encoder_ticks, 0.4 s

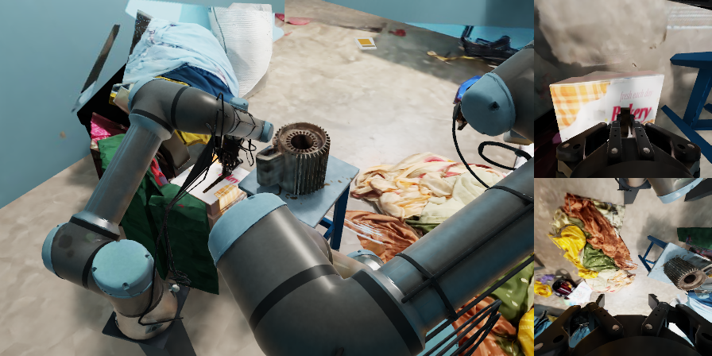R joints 44 -127 110 -94 -71 -41, 369 -371 417, 47 -2 -88, 3 100 0, 88. L joints 81 -23 66 -113 -85 195, 702 350 -220, -31 14 -94, -42 -91 0, 20. Camera -310 -88 901, 66 17 -73, 25 -97 0
2547,605,3297,979,1240,1587,88,2966,1782,2799,757,1085,4266,20

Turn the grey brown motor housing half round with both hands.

2547,605,3297,979,1240,1587,88,2965,1790,2792,760,1088,4267,36
